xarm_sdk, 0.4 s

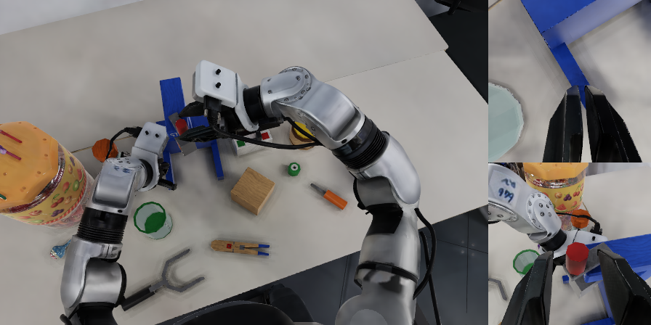R 353 -23 248, 29 86 -42, 95 -32 -1, 32. L 399 46 40, 38 -35 -86, -65 -76 1, 3. Camera 90 -20 680, 37 -14 -92, -35 -94 0
right.set_servo_cartesian([353.3, -23.2, 248.4, -179.0, -65.2, 70.3])
right.set_gripper_position(341)
left.set_servo_cartesian([398.6, 46.2, 40.0, 179.0, -31.1, -40.0])
left.set_gripper_position(27)

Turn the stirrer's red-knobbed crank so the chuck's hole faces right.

right.set_servo_cartesian([356.5, -12.0, 241.6, -178.9, -64.9, 70.1])
right.set_gripper_position(332)
left.set_servo_cartesian([398.7, 46.2, 28.8, 179.1, -31.0, -40.0])
left.set_gripper_position(20)
